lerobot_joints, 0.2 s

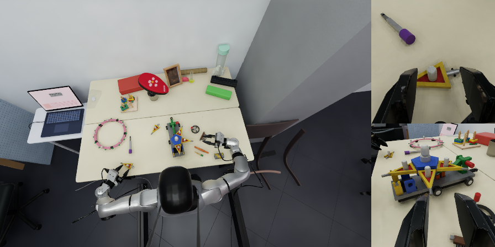R joints -41 -73 68 27 86 -35 72, 287 -163 121, 28 95 -13, 96 -29 0, 27. L joints 11 88 -54 30 -96 -57 -59, 169 336 49, 74 -49 -47, -57 -82 -4, 44. Camera 45 -41 994, 38 -2 -93, -9 -100 -2
{"right_j1.pos": -41.2, "right_j2.pos": -72.7, "right_j3.pos": 68.2, "right_j4.pos": 27.3, "right_j5.pos": 86.5, "right_j6.pos": -34.7, "right_j7.pos": 72.4, "right_grip.pos": 33, "left_j1.pos": 11.2, "left_j2.pos": 88.2, "left_j3.pos": -54.1, "left_j4.pos": 30.4, "left_j5.pos": -96.1, "left_j6.pos": -56.7, "left_j7.pos": -58.9, "left_grip.pos": 54}

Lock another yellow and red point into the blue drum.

{"right_j1.pos": -41.2, "right_j2.pos": -72.7, "right_j3.pos": 68.2, "right_j4.pos": 27.3, "right_j5.pos": 86.5, "right_j6.pos": -34.7, "right_j7.pos": 72.4, "right_grip.pos": 32, "left_j1.pos": 13.3, "left_j2.pos": 88.2, "left_j3.pos": -54.2, "left_j4.pos": 30.5, "left_j5.pos": -100.2, "left_j6.pos": -53.8, "left_j7.pos": -59.9, "left_grip.pos": 54}
